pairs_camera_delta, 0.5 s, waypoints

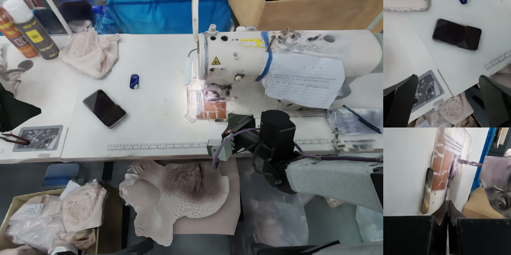R 119 -32 600, -58 -41 71, -22 -75 -62, 0. L -381 -58 431, 39 -39 83, 88 42 -22, 87. Camera 569, 1 -44 -90

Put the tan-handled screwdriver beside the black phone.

R: position x=-1 y=+3 z=-3 rotation rx=-13.5 ry=-14.0 rz=+7.5 | L: position x=+0 y=+0 z=+0 grip=+1
